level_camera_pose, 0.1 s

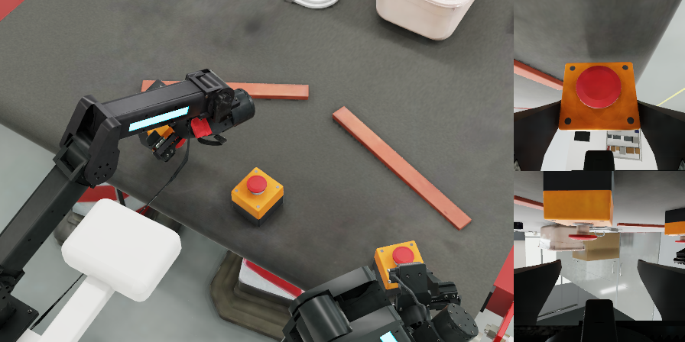R 248 1247 673, -9 30 95, -99 3 -10, 84. L -181 1262 1014, -54 71 46, -60 7 -80, 77. Camera 1350, 0 81 58, 100 0 0
R562812418491530595401503490084 L455815504446571546440507420077

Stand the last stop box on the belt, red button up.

L454816504452577542441508419059
